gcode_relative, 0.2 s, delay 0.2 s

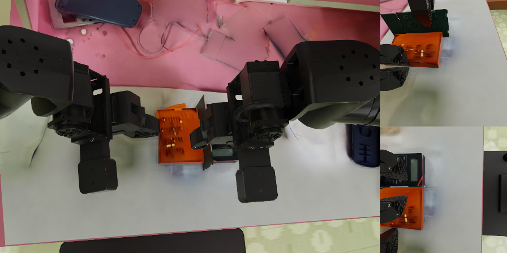R 320 -19 55, 0 -1 -100, -1 100 -1, 28. L 356 79 19, 1 -58 -81, -1 81 -58, 0. Camera 154 197 719, 28 -26 -92, -8 -97 24

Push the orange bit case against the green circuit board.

T1 G91 G1 X0.3 Y0.4 Z22.2 A0.0 B0.2 C0.2 S37.9
T2 G91 G1 X-0.3 Y17.3 Z20.4 A-0.1 B0.3 C-0.2 S15.0
